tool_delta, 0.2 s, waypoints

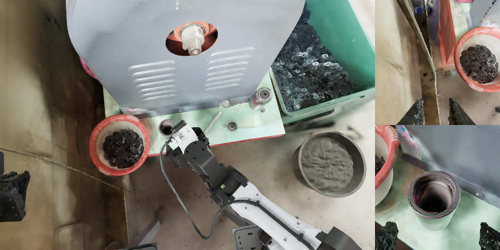R -29 702 144, -51 58 63, 77 0 63, 72. L -347 505 19, -3 79 62, 100 1 4, 24. Camera 801, 0 97 25, 100 0 0

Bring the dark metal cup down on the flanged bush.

R500500500499499500501 L504507492497503501501
